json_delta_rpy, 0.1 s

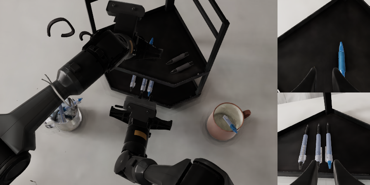R 359 -7 63, 92 -6 -39, -10 -99 -9, 23. L 433 34 226, 54 -14 -83, -16 -98 6, 23. Camera 3 -32 980, 38 5 -92, 12 -99 0

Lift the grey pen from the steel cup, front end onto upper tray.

{"right": {"position": {"x": -3.8, "y": 1.7, "z": 5.1}, "rotation": {"roll": 0.6, "pitch": -0.2, "yaw": 0.6}}, "left": {"position": {"x": -5.8, "y": 11.7, "z": -1.1}, "rotation": {"roll": -0.8, "pitch": 0.2, "yaw": 0.1}}}
